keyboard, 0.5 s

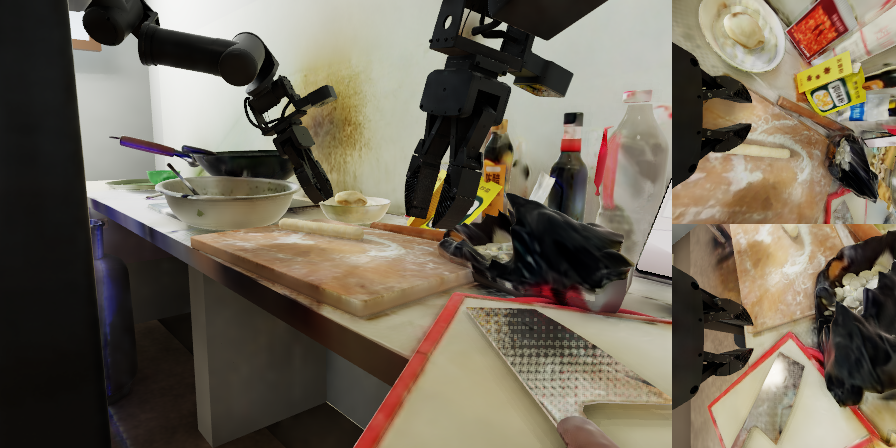R 108 86 534, -24 97 2, 40 11 -91, 43. L -30 122 1008, 46 87 -16, -34 0 -94, 39. Camera 208, 0 18 98, 100 0 0

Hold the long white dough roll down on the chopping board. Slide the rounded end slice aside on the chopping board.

R> a23 f10 w136 k3 e27 j6 L> a25 f11 s70 e14 l1 x1
